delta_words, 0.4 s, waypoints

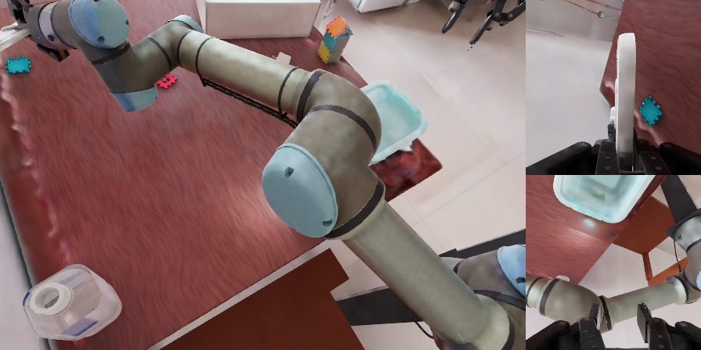R 383 284 444, -38 64 -67, 87 -1 -50, 42. L -411 526 568, -73 53 43, 45 85 -27, 13. Camera 686, 16 88 46, 98 -17 0

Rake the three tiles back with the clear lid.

R right 0 tipaway 1 close 1 L down 30 tipright 1 close 13
